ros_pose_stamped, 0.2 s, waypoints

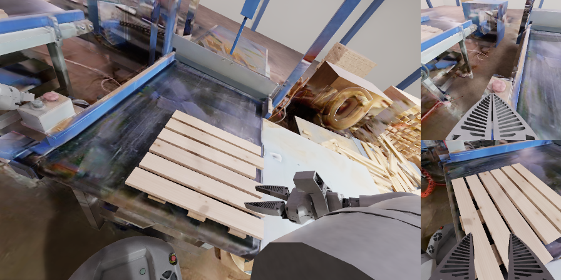R 176 -392 151, 54 30 -79, 49 -87 0, 75. L 635 216 163, 73 -21 -65, -27 -96 0, 0. Base. Head -29 51. Camera 68 -4 613, 54 -48 -69, -35 -87 33
right_pose: {position: {x: 0.1760, y: -0.3917, z: 0.1508}, orientation: {x: -0.914, y: -0.239, z: -0.316, w: 0.083}}
right_gripper: {position: 0.0746}
left_pose: {position: {x: 0.6351, y: 0.2164, z: 0.1630}, orientation: {x: 0.899, y: -0.125, z: 0.415, w: 0.059}}
left_gripper: {position: 0.0000}
base: {forward: 0.0000, left: 0.0000, turn_left: 0.000}
head: {pan: -0.500, tilt: 0.887}

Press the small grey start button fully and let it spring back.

right_pose: {position: {x: 0.1764, y: -0.3918, z: 0.1509}, orientation: {x: -0.913, y: -0.243, z: -0.318, w: 0.082}}
right_gripper: {position: 0.0753}
left_pose: {position: {x: 0.6398, y: 0.2159, z: 0.1587}, orientation: {x: 0.899, y: -0.126, z: 0.415, w: 0.066}}
head: {pan: -0.500, tilt: 0.881}
